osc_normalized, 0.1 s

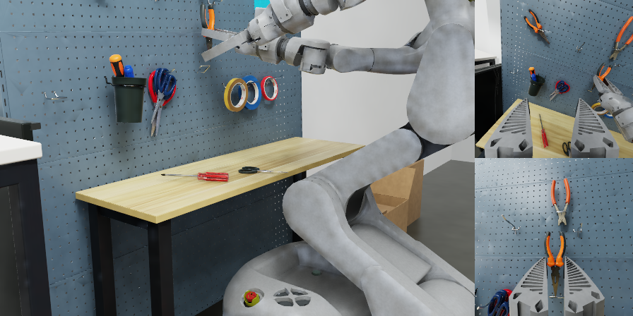R 579 57 386, 98 9 19, 9 -100 1, 43. L 358 267 343, 94 2 -35, 13 -95 30, 119. Camera -427 1167 339, 62 -75 -21, -77 -63 -1

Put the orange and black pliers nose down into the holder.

[0.008, -0.001, 0.002, 0.000, 0.000, 0.000, 0.39, 0.000, 0.000, 0.000, 0.000, 0.000, 0.000, -0.98]
